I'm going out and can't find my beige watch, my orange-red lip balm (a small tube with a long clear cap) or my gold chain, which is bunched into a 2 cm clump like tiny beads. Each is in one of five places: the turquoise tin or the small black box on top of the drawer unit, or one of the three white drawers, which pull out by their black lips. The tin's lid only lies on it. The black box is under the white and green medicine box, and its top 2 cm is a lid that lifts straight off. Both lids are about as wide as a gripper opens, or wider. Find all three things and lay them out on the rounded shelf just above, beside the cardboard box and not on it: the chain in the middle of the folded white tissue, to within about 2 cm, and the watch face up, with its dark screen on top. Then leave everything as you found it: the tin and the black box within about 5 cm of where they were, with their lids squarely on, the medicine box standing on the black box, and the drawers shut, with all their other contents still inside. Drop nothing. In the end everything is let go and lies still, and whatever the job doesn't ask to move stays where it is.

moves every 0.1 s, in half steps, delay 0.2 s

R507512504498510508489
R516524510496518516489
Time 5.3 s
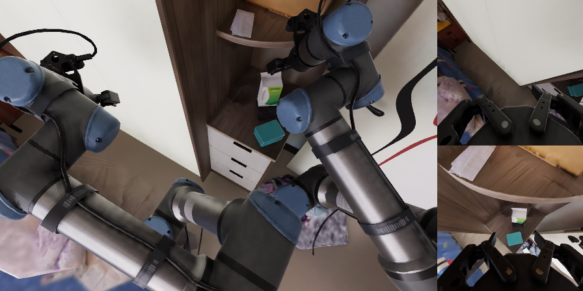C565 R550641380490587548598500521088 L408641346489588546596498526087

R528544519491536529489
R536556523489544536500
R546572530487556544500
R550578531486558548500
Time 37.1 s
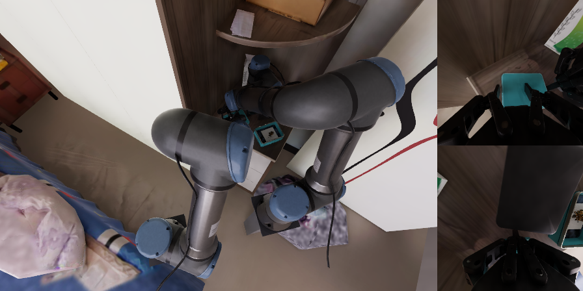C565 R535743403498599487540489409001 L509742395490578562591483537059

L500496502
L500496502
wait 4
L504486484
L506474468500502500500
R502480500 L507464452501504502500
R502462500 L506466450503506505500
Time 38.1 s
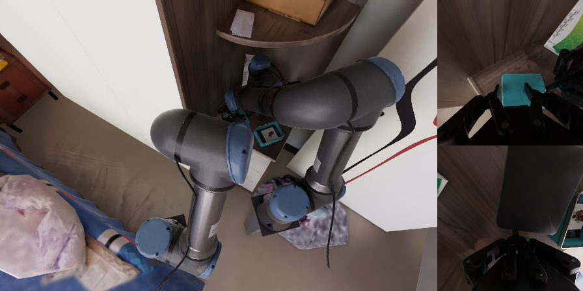C565 R535743403498599487540489409001 L509740394490578562592483536059

R501448488500500498534 L500478457508514510500
R499450471501502496534 L492490465513522515500
R504450441505502495533 L485492470516530518500
R512450423508502494521 L481490469514532518500
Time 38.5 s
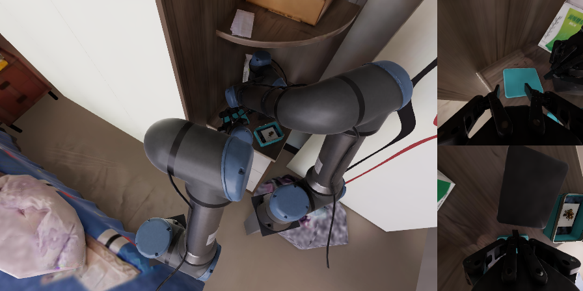C565 R536737402499599487539489409007 L510735386491575565594485530059

R533452407512500493509 L474468463514538518500
R548456403514500493500 L469450460512544517500
R562468406516500494500 L470440464511542515500
R563476416516502494500 L474446471510534511500
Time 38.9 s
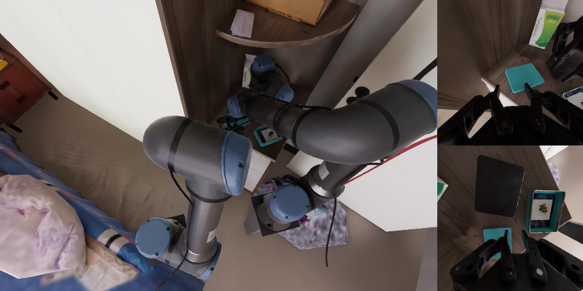C565 R538729391502600491538491408034 L507732381496569572599493512059

R556484437512502495500 L485470484505518505500
R545488451509502496500 L494488492501508502500
R525496475
R509500488
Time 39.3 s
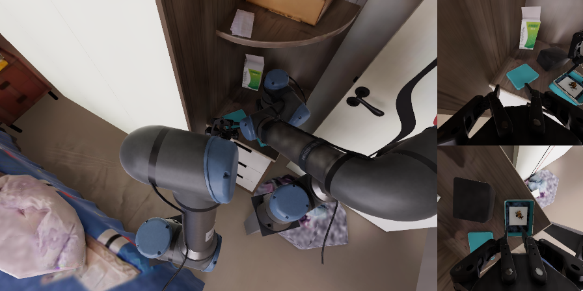C565 R550724375506600501537499407034 L502722375508564576599500489059

hold
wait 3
R512506503497488503500
R521512505497474505500
R536518511496456507500
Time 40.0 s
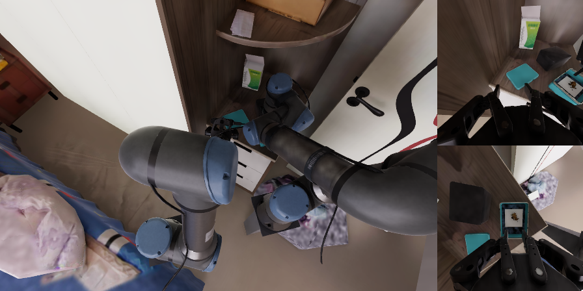C565 R552724372507600502538500407034 L502723375508565576599500489059

R540520512496450509500
R535538508494458507500
R523550506497472505500
R509558504500488502500
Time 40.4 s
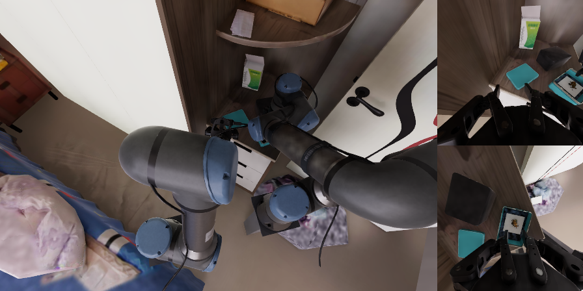C565 R557726374503600501557500418034 L502723375508565576599500489059

R506556501
R500544500
R500532498
R500514498500500500466
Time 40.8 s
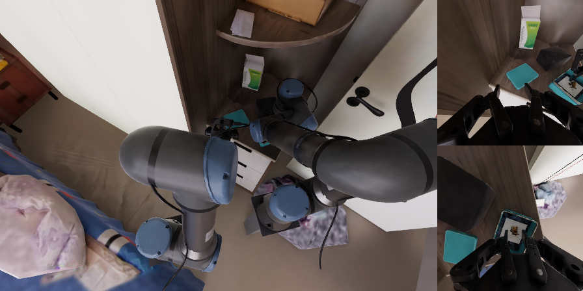C565 R560736375500600500567500425034 L502723375508565576599500489059

R500506498500500500466
R500500500500500500466
R500502500500500500481
R500500500500500500493
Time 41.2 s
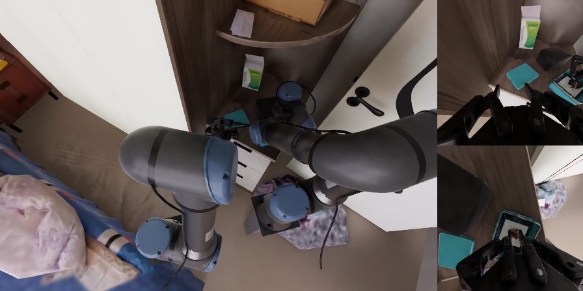C565 R560739375500600500567500425013 L502723375508565576599500489059

R500500500500500500493
R500500500498500500493
hold
hold
hold
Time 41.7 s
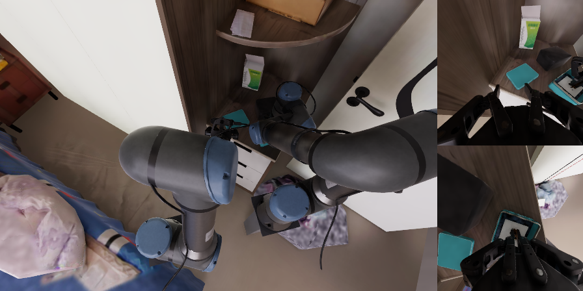C565 R560739375500600500567500425007 L502723375508565576599500489059

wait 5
R500478500
R500456500
R498420500502498500493
R498404500
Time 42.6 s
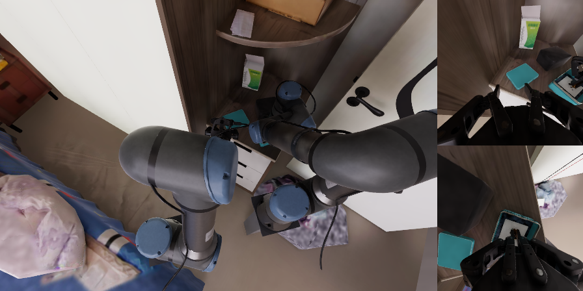C565 R560738375500600499567499425007 L502723375508565576599500489059

R486382499509478506493
R474374498514460510493
R464362495521444513493
R462356495522444511493
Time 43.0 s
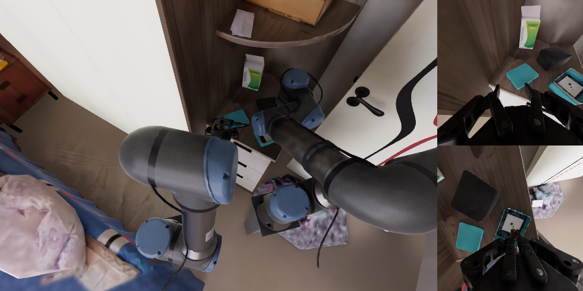C565 R559720374498600502572502430007 L502723375508565576599500489059

R462352495526442510493
R460354496529440509493
R459354498529438507493
R459356500530438505493
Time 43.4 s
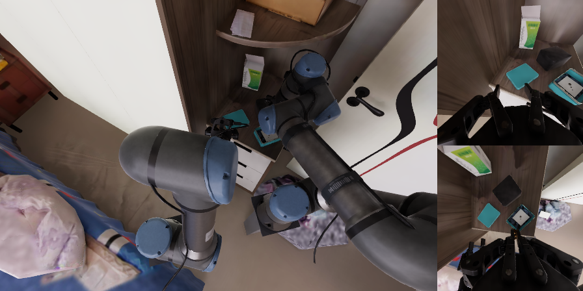C565 R552694374488598514591516462007 L502723375508565576599500489059

R457356508525438500493
R455358514521438497493
R451358525515438495493
R450362527514440495493
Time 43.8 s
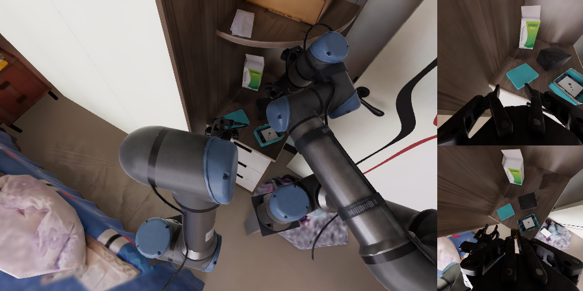C565 R545668374478595524598522503007 L502723375508565576599500489059

R448364535514442495493
R450364537514444493493
R449370548516448494493
R450376554516452494493
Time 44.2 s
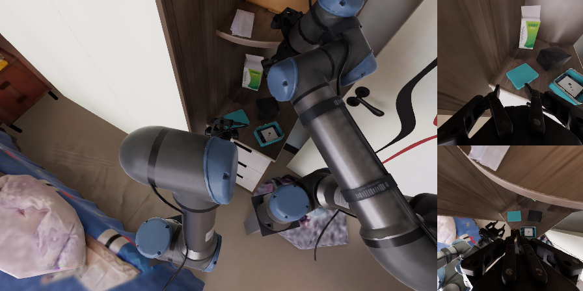C565 R536642380472593524590517540007 L502723375508565576599500489059

R454402565515462495493
R459420575513468497493
R464448590513476497493
R465456603514478495493
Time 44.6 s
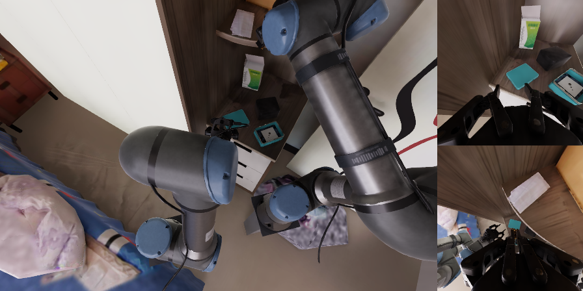C565 R527621390469592524575508565007 L502723375508565576599500489059

R472474590512486495493
R478480573507490496493
R491492537
R496496518
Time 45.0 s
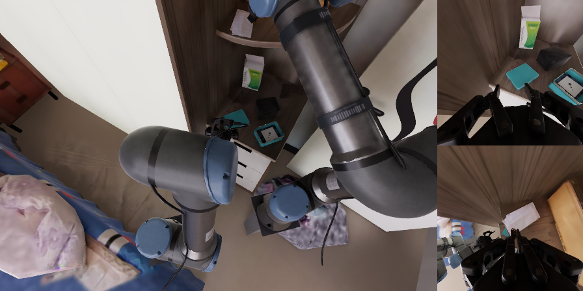C565 R521614405468591527567502574007 L502723375508565576599500489059

hold
hold
R495510511
R490522522
R483538535
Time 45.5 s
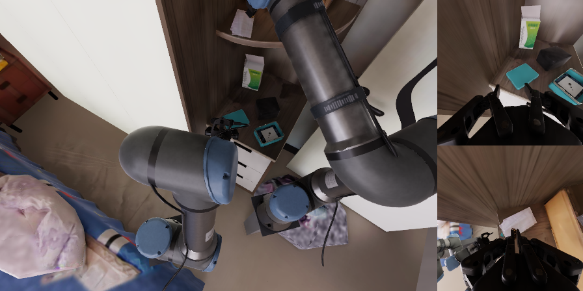C565 R520613410468591527566500575007 L502723375508565576599500489059

R482544539
R484540533
R488532526
R495524513
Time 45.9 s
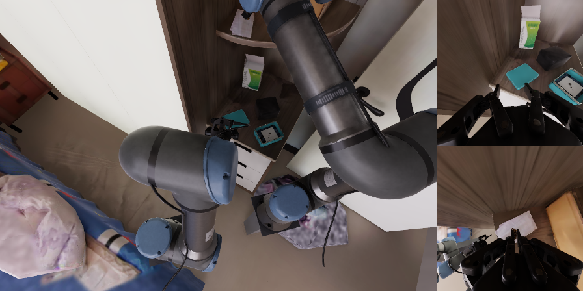C565 R518619416468591528566500575007 L502723375508565576599500489059

R497522505
R500512500500500500525
R500504500502500500525
R500500500502500500525
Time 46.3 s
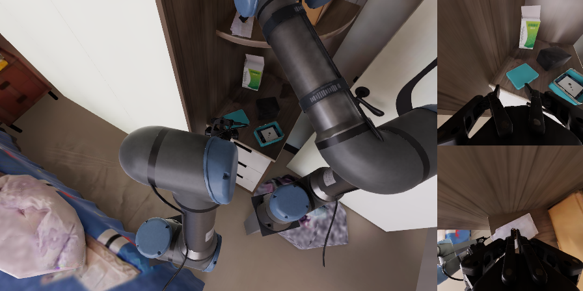C565 R517624418468591527566500575007 L502723375508565576599500489059

R500500500500500500515
hold
hold
hold
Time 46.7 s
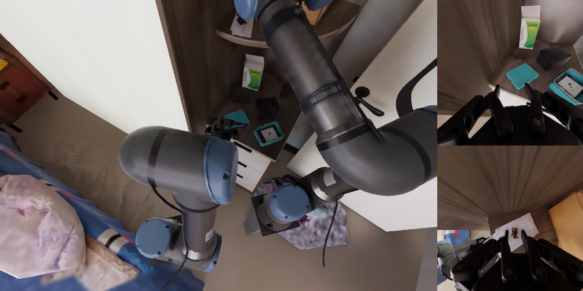C565 R517624418468591528566500575032 L502723375508565576599500489059

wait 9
R505478495
R508454492
R511442482500500500468
R506448475500500500468
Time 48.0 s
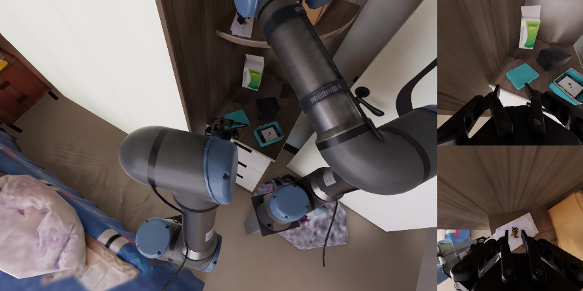C565 R517623418468591527566500575033 L502723375508565576599500489059

R497478446496500501468
R486502421493502502483
R480532394488506505500
R478542388486510505500
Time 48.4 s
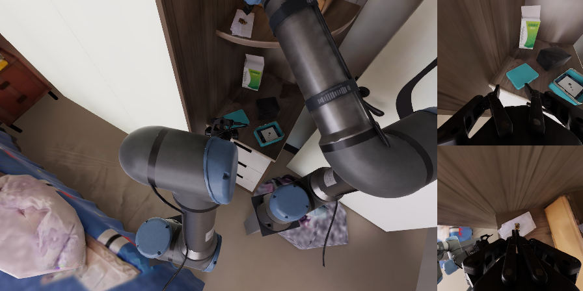C565 R517614412468591526566501575001 L502723375508565576599500489059

R481560399485518505500
R485572416485522503500
R491604434484536500500
R492624438480544499500
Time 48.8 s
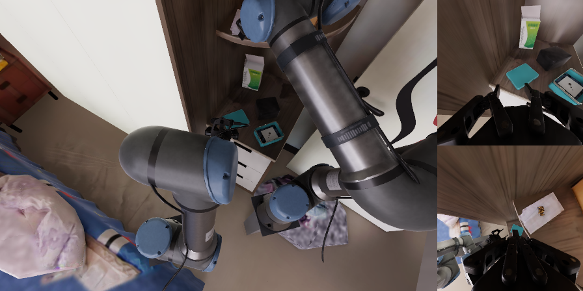C565 R514621395467592521570509571001 L502723375508565576599500489059

R492644447482556498500
R493644451484558496500
R493648461491564494500
R494648466491566494500
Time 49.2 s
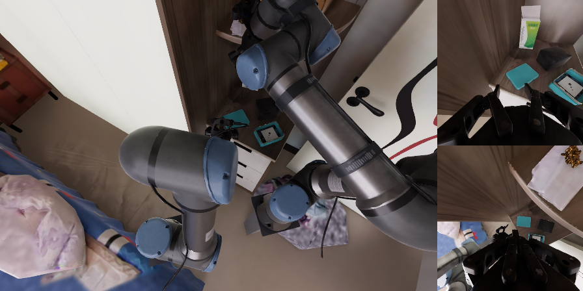C565 R512645382474595519588516545001 L502723375508565576599500489059

R494648480491574496500
R496646491486580499500
R500638510479584501500
R503632521475584502500
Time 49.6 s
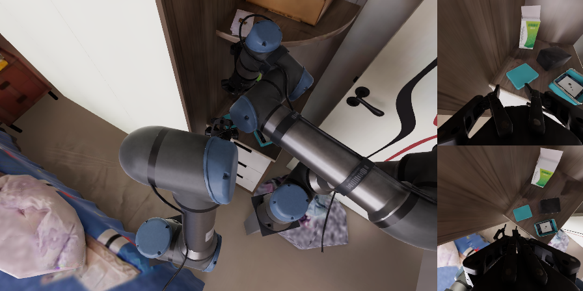C565 R511672377486597522599514502001 L502723375508565576599500489059

R507632532475584500500
R508638537478584497500
R509644541479578493500 L509506504497490497500
R510644546480574491500 L517512508491480496500
